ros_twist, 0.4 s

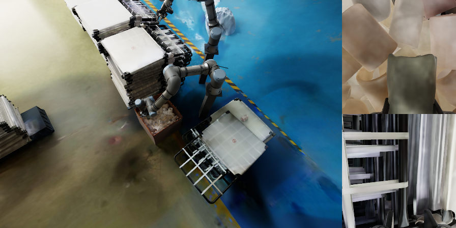R 619 -364 881, 52 24 -82, 63 54 56, 39. L 693 447 252, -19 -8 -98, 90 38 -21, 47. Camera 388 1268 1934, 2 -45 -89, -100 -7 2

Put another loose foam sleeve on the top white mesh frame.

right_twist: {linear: {x: 0.000, y: 0.000, z: 0.000}, angular: {x: 0.00, y: 0.00, z: 0.00}}
right_gripper: {position: 0.038}
left_twist: {linear: {x: -0.031, y: 0.024, z: 0.224}, angular: {x: 0.00, y: 0.00, z: 0.00}}
left_gripper: {position: 0.046}
